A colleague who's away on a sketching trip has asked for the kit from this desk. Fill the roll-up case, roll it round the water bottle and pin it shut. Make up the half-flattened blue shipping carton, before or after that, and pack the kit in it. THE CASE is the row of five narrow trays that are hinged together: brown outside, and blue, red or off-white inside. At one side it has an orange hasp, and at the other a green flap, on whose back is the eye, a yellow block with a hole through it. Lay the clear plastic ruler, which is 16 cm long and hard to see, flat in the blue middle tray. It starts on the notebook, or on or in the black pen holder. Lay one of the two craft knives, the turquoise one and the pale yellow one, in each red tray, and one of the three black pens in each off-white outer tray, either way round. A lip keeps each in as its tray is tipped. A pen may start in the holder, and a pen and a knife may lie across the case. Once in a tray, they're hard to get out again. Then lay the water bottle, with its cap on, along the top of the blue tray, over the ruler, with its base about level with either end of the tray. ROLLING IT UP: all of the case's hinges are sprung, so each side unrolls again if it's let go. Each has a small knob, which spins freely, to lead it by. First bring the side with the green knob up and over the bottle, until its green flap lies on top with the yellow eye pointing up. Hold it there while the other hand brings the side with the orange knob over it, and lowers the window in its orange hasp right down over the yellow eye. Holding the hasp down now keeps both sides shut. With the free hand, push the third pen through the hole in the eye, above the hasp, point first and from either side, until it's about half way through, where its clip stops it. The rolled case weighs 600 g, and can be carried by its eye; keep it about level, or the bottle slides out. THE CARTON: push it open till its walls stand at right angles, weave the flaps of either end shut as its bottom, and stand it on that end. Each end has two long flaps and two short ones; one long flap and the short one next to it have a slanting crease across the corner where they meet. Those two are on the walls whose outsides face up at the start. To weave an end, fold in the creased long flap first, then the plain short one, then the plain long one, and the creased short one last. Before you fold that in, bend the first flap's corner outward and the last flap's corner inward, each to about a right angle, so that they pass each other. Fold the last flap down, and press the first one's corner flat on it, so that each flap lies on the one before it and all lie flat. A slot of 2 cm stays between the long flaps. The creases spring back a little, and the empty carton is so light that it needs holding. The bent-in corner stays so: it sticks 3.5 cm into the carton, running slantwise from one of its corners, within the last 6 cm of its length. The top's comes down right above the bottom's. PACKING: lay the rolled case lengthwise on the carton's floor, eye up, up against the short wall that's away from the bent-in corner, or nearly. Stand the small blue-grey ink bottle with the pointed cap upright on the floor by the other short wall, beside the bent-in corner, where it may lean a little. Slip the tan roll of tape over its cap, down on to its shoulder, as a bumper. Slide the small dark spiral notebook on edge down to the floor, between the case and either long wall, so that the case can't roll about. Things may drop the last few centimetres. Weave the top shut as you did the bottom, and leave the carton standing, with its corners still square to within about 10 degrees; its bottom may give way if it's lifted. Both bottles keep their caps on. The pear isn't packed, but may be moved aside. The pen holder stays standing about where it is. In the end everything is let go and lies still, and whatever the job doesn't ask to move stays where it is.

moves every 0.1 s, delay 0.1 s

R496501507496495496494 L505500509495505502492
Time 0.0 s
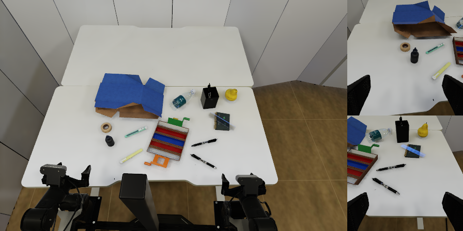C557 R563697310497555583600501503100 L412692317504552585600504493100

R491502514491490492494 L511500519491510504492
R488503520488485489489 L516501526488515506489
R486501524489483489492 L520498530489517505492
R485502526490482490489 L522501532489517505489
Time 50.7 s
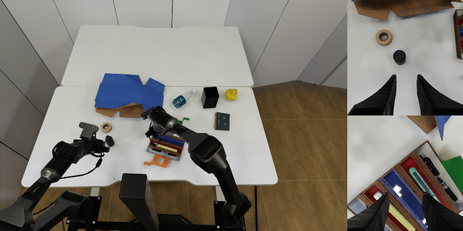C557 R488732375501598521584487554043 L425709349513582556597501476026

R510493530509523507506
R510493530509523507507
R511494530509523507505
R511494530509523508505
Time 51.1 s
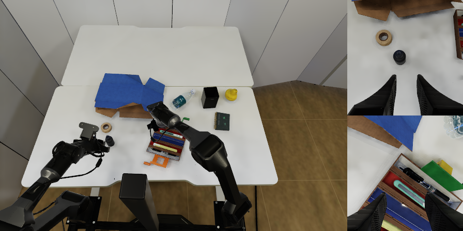C557 R492731383503596529595488530051 L425709349513582556597501476026

R511494530509523508500
R512495530509523508505
R512495529509523509500
R513495529509523509506
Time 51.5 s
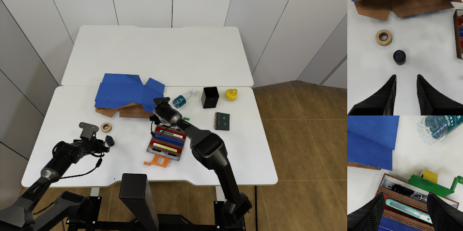C557 R495730391505593537600493505057 L425709349513582556597501476026

R513495529509522509505
R513495529509522509505
R514495529509522510500
R514496528509522510500
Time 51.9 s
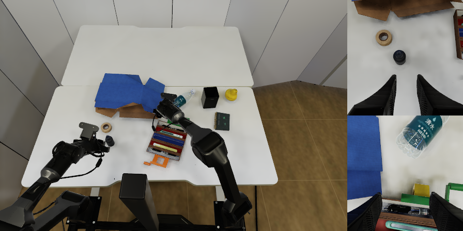C557 R499730398508590543598501481063 L425709349513582556597501476026

R514496528509521510500
R514496528510521511508
R515496528510521511508
R516497528510521511507
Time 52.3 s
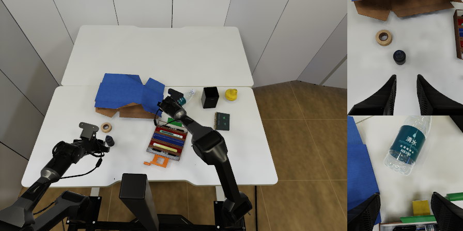C557 R504730406511586549591512459069 L425709349513582556597501476026

R516497527510520511500
R515498525509519511505
R513498522508517510500
R511497520507514509500
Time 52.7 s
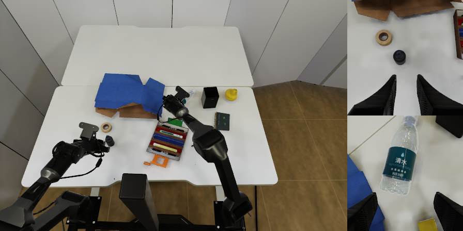C557 R509730413514583554578525442076 L425709349513582556597501476026

R508497514506509506500
R507497512505507505500
R506497511505506505500
R507498511504507505500
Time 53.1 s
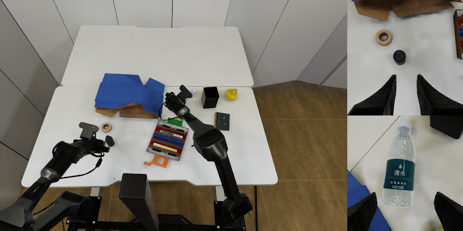C557 R511730416515581557569533436077 L425709349513582556597501476026

R508498512504507505500
R508499512505508504500
R507498511505507504500
R505497509504505503500
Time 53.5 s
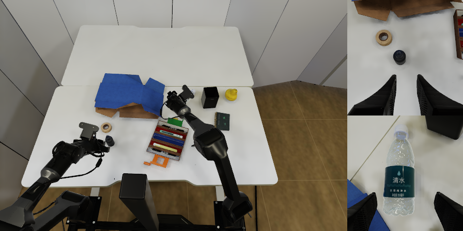C557 R513731419516579558563537432077 L425709349513582556597501476026

R503496507503502502500
R502496505
R502496505
R502496505
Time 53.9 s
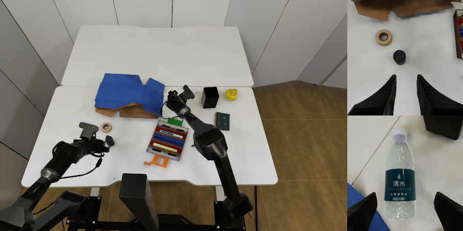C557 R513731419517579559561539431077 L425709349513582556597501476026

R503496504
R502496504
R502496504
R503496504
R503496504
R502496504
R502496504
R503496504
R503496504
R502496504
R502496504
R503496504
R503496504
R502496504
R502496504
R503496504
R503496504
R503497504
R502497504
R502496504
R504507514
R506517524
R508526530
R509531531
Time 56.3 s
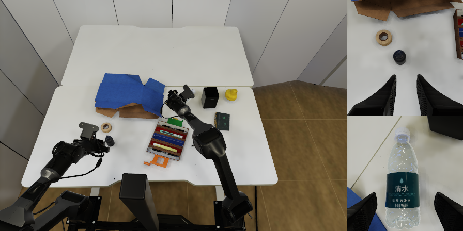C557 R514735424517578560561540431077 L425709349513582556597501476026

R507524524
R504516518
R502507512
R501502508
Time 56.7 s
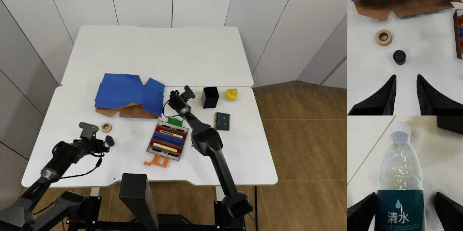C557 R516744430518578560561539431077 L425709349513582556597501476026

R502500505
R502500503
R502500503
R502500502
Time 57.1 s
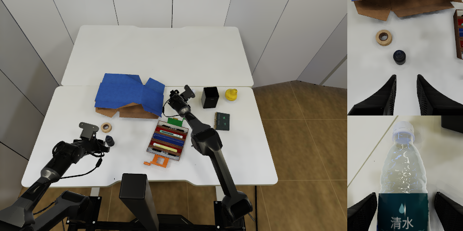C557 R516744431517578561561540432077 L425709349513582556597501476026

R502500502500500501460
R503500502500500501460
R503500502500500501460
R503501501500501501460
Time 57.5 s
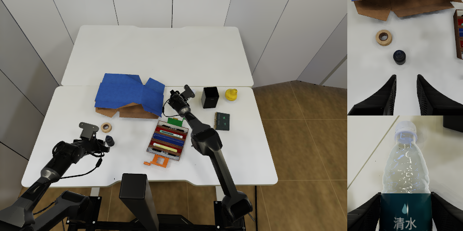C557 R515744432516578561562540432061 L425709349513582556597501476026

R503501501500501501460
R503501501500501501460
R504477495501499501490
R504453489503498501490
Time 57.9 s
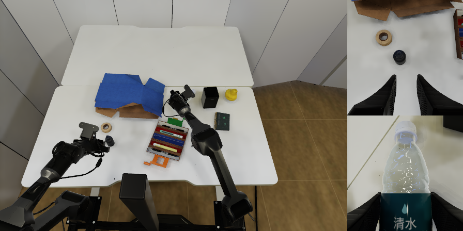C557 R516744432516578561562540432061 L425709349513582556597501476026

R501445487505490499490
R495437490509483499490
R488438492511477499490
R486444490511476499490
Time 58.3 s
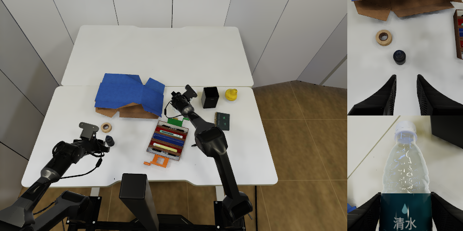C557 R517737424513579560570535438061 L425709349513582556597501476026

R487452489510476498490
R488458488509476498490
R488460487509476498490
R488461486509477499490
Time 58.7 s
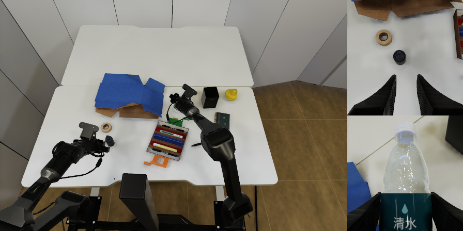C557 R514730418501577563586532460061 L425709349513582556597501476026

R489462487509477499490
R489463489510478499490
R490464489510478499490
R490465489510478499490
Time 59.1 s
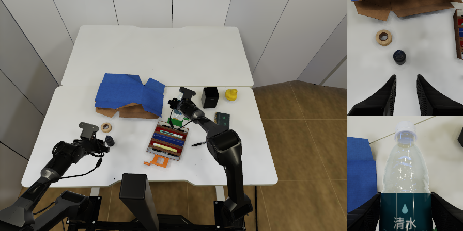C557 R512727411489578562595527483061 L425709349513582556597501476026

R490466488510478499490
R491467488511479499490
R491469487511479499490
R492470487511480499490
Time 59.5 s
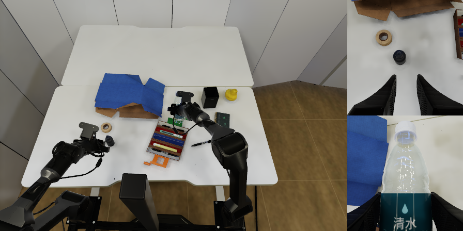C557 R510726403477578558597522508061 L425709349513582556597501476026

R493471488510480499490
R493472489510481499490
R494474490510481498490
R495477489509481498490
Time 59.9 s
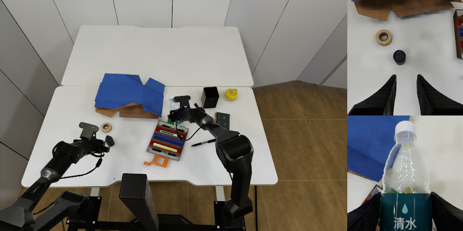C557 R507725396466579551593518533061 L425709349513582556597501476026

R495480488508480498490
R495481487507480497490
R495483487507480497490
R495484487507480498490
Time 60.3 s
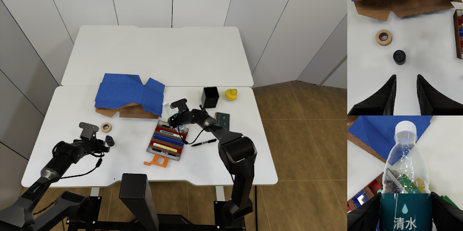C557 R505726389458580543582513556061 L425709349513582556597501476026

R495487485507480498490
R494489483506480498490
R493492482506480498490
R493493481506480498490
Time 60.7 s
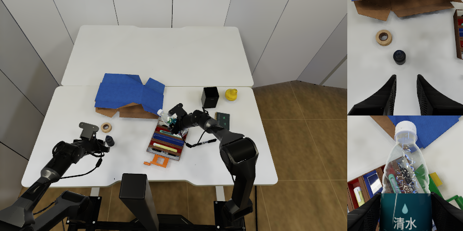C557 R503728382453582532565508575061 L425709349513582556597501476026

R492494483506482498490
R492494486505484499490
R493492489504487499490
R493489495504492501490
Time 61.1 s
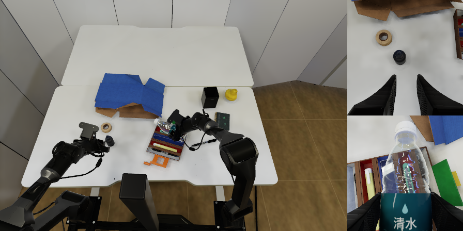C557 R502731375451584523548503588061 L425709349513582556597501476026

R494491496503494501490
R495492496503494501490
R495493496503494501490
R495494495502494501490
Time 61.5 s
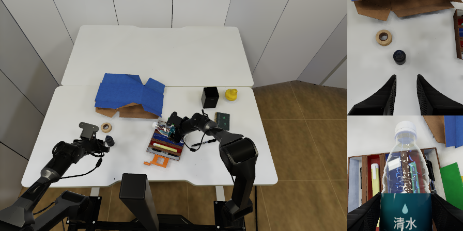C557 R501732373451585520539501592061 L425709349513582556597501476026

R494495495502495501490
R494495495502495501490
R495495497501496502490
R496493499
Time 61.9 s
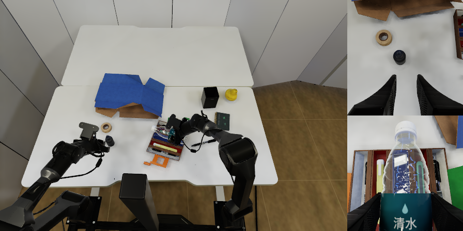C557 R501733370451585517532500595061 L425709349513582556597501476026

R496492501
R495490502501502503490
R496490503501502503490
R496490503501502503490
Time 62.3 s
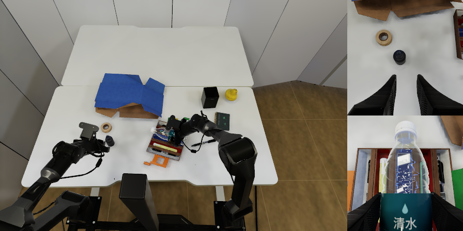C557 R500734370450585515530500596061 L425709349513582556597501476026

R496490504501502503490
R496490504501502503490
R496490503501502503490
R496490503501502503490
R496490503501502503490
R497490504501502503490
R497490504501502503490
R497491503501502502490
R496491503502502502490
R497491503502502502490
R498491504502502502490
R498491503
R498491503
R498491503
R498491503
R498491503
R498493503
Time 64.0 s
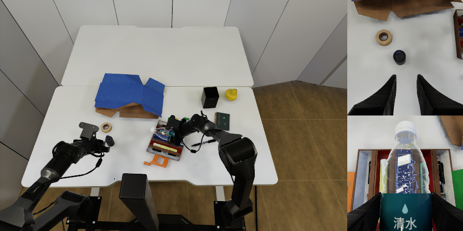C557 R500733370450585516530500595061 L425709349513582556597501476026

R499495502
R499496502
R499496502
R499504502 L508504499500507503500
R499511501 L516509497500514505500
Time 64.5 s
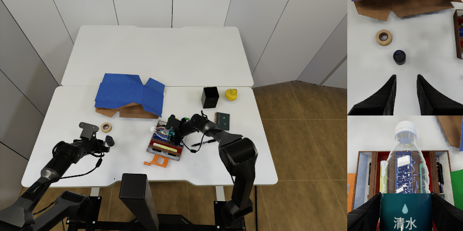C557 R500733370449585516531500595061 L425709349513582556597501476026

R500516502 L521511495500520508500
R500519502500499499490 L522514495501523509500
R501518500 L522515495501524509500
R502514498499499498490 L523515495501524509500
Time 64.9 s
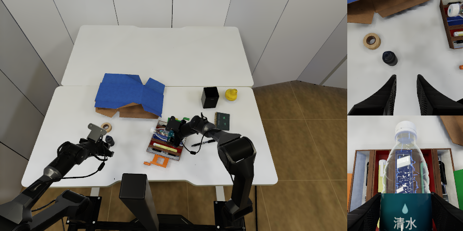C557 R500736370449584517531501595061 L431712347518583552590507457026

R503512498499499498490 L524515494501524509500
R503511497499499498490 L524515494500523508500
R503509498499499498522 L523515494500523509500
R502507499499499498522 L523515494501523509500
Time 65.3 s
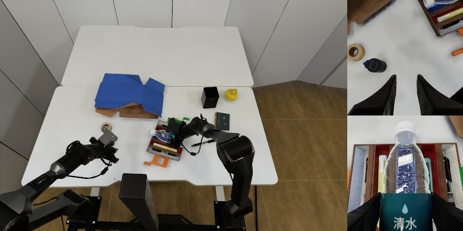C557 R500739369450585515531501595063 L439717345523586546575515435026

R501505500500499499518 L523514494501524509500
R501506499 L523514494501524508500
R502506498 L523514494501524508505
R502507498 L524513495501523508505
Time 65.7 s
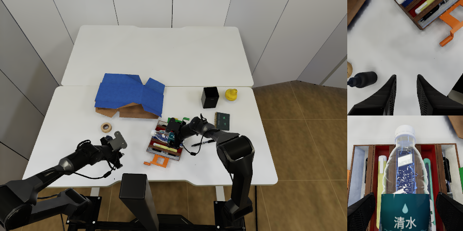C557 R500738369449585515531501595082 L446722342525588539553521418027

R507493497 L523511496501521507500
R511478496 L521508497502519506500
R513472494 L518506498502517505500
R518471500498499498491 L518506498502517505500
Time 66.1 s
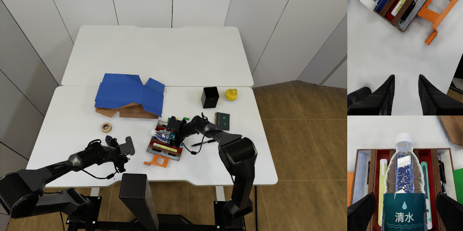C557 R500733369449584517531499595082 L452726340526591533532524408031

R521472507498499499491 L518507498502517505500
R521474510498499499495 L517507498502516504500
R524479515499499500490 L518507498502517505500
R527482519499499500490 L519507497502518505500
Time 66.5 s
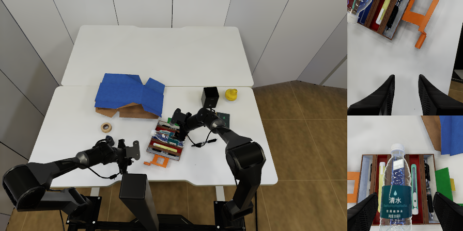C557 R505721372447583518531499595071 L457729338526592528514525404031

R525488518499498500495 L517506498501516504500
R527496521499498501481 L517507497501516505500
R529504524499497501481 L519508497501517505500
R526510521498498501491 L517507496501515504500
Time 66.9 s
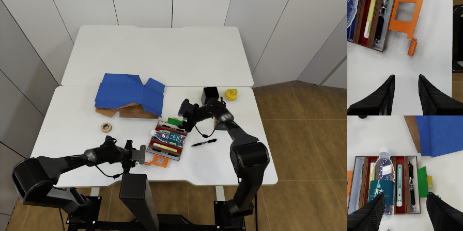C557 R513713380445581520532498595051 L462732337525594524495526404031

R525519522497498502492 L516507496501516505500
R524525521497498502492 L516507496501516505500
R524527521497498502500 L515507496501515505500
R517523513497498501500 L509505496500511504500
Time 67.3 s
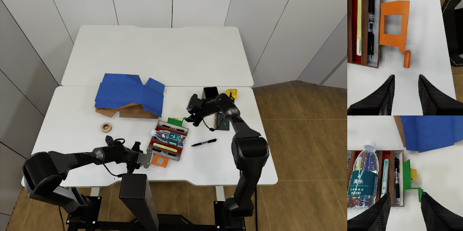C557 R521716388442579521531498595040 L467734336525595521478526406031

R512523509498498501493 L504503497500506503500
R510524506497498501493 L501501498500503502500
R509525506497499501500 L500501498
R509524506
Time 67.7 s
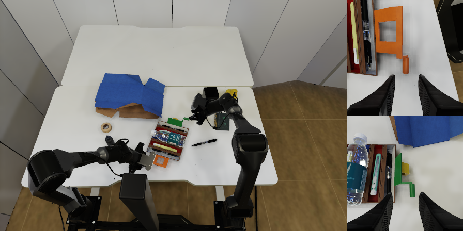C557 R525720392441578521531498595033 L469735336524595519472526408031

R508521504
R508519504
R508518504 L500500498
R507518504498499500500
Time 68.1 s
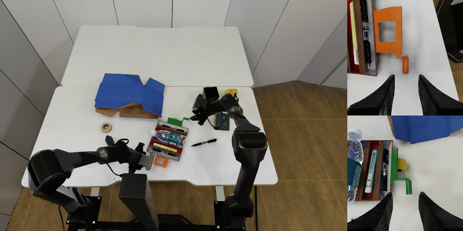C557 R527723394440578520531499595033 L469735335524595519471526408031

R507519503
R506518502
R505516501
R504513500
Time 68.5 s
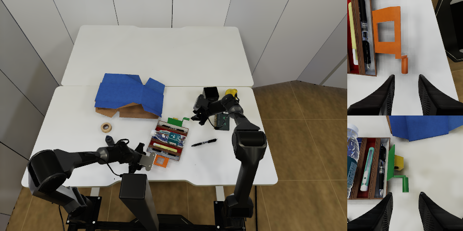C557 R528725395440577520530499595033 L469735335523595519470526408031

R503512499
R504512499
R504512498
R504512498
R503512498
R503512498
R503512498
R503512498
R503512498
R503510498
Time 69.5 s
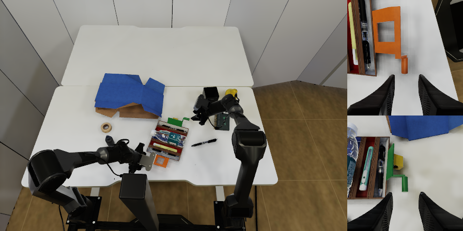C557 R529726396440577520530499595033 L469735335523595519470525408031

R502507499
R501504499
R501503499
R500501499
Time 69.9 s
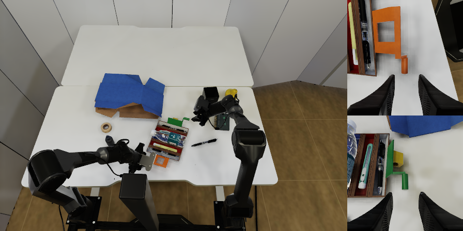C557 R529728395440578519530501595033 L469735335523595519470525408031

R500501499
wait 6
R495508500 L502509502
R489515502 L504518505
R484521504 L506524507
R481522505 L506526508
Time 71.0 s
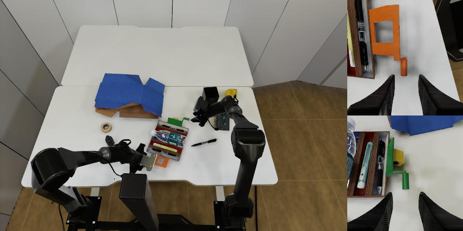C557 R528731396440578518530502595033 L470738336522596518470525408031

R482519505 L505523507
R485515505 L503520506
R490509504 L501515504
R493504504 L499510503
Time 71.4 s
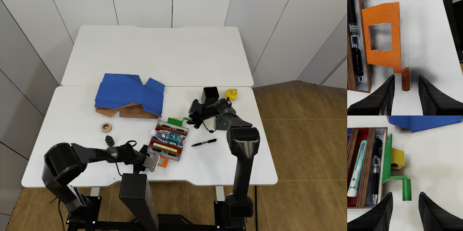C557 R524738397440578517530502595033 L472745337523596518469525408031

R495500503 L498506501
R496499503 L497504501
R496498503 L497503500
R497498502 L497503500
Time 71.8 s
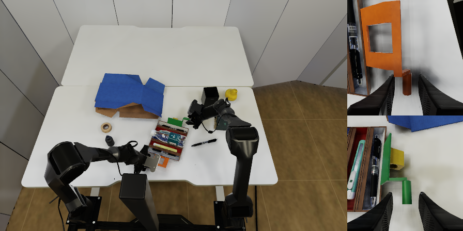C557 R523739397440578517530502595033 L473746338523595519469526408031

R497498502502500501468 L497503500500499500469
R497498503502500501468 L497503500500499500469
R497499502501500500483 L497503500499499500483
R497499501500500500490 L497503500500499500488
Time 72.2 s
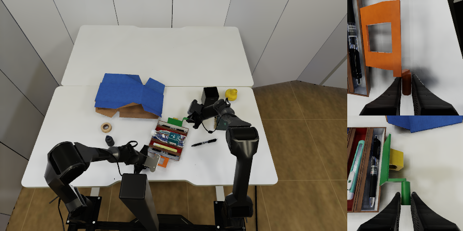C557 R523739397440578518530501595012 L473746338523595519470525408012

R497499501500500501490 L497503500500500500488
R497499501501500501490 L497503500500500500489
R496488497 L497503500
R495477493 L497503500
R493469488 L497503500
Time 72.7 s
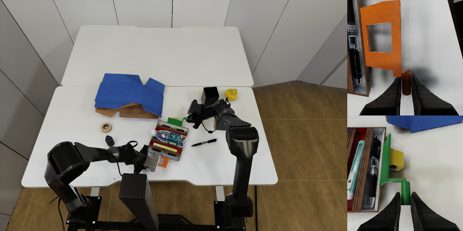C557 R523738397440578518530501595012 L473746338523595519470525408012

R492464483 L497503500
R490465478 L498503500
R489467475 L498502500
R488471471 L498502500
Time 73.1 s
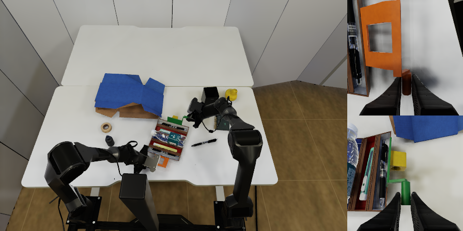C557 R522729393440578520530498595012 L472746338523595519470526408012

R488474469 L498502500
R486479465497500501490 L498502500
R486484463497500501490 L498502500
R486490462497500501490 L498502500
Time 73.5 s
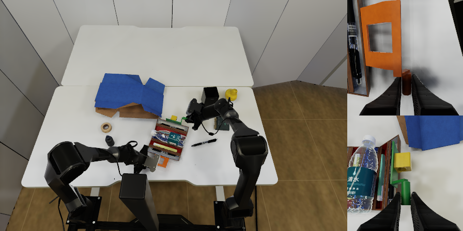C557 R519721386440577521530497595012 L472746338523595519470526408012

R485496461496500501490 L498502500
R485502459496500501490 L498490501
R485507458495500501490 L499478502
R485513458495500501490 L499469503
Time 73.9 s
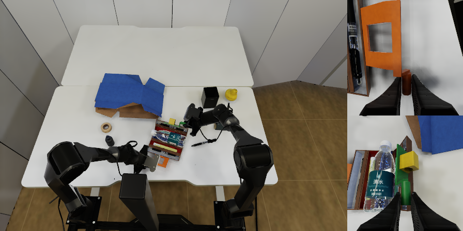C557 R516717376441577522530496595012 L472746338523595519469526408012

R485515459496500501490 L501463505
R486518463 L502462509
R488518467 L503462512
R491511480 L504463516
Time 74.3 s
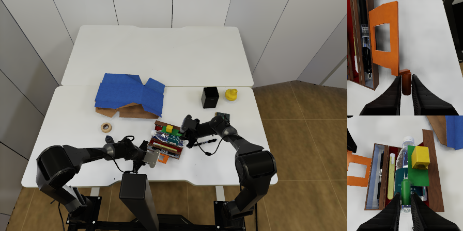C557 R512722362439577518530502595012 L473736339523596518470525408012

R495504491 L505463519
R497501498 L506464523
R497501498 L508464525502499498490
R497501497 L509468528502499497490
